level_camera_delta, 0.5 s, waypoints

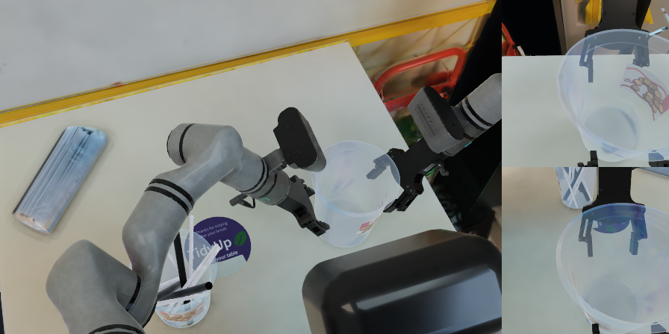R 228 864 496, -53 83 -16, -28 0 96, 64. L 106 865 458, 53 83 17, 30 0 -95, 64. Camera 954, 0 85 53, 100 0 0

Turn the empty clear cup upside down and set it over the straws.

R489479494503501504500 L498478500504503499500
